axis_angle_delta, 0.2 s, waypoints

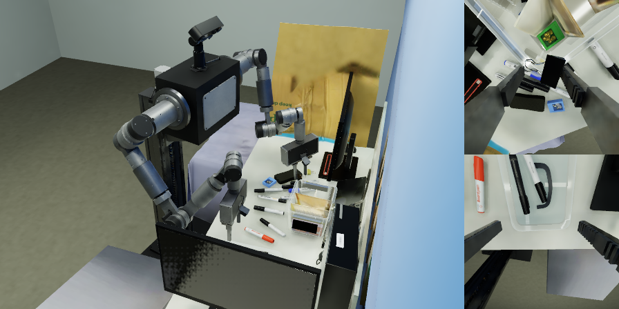R 381 -237 179, 1 0 -100, 21 -98 0, 91. L 437 213 158, 7 9 -99, -47 -87 -11, 43. Base. Camera 980 -1210 1285, -44 70 -56, 85 53 0

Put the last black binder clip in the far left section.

right position: 0.1 0.1 0.0; rotation: 0.12 0.12 -0.99 0.2; gripper: 9.2
left position: 4.7 0.3 -0.2; rotation: -0.10 0.00 1.00 16.4; gripper: 0.0
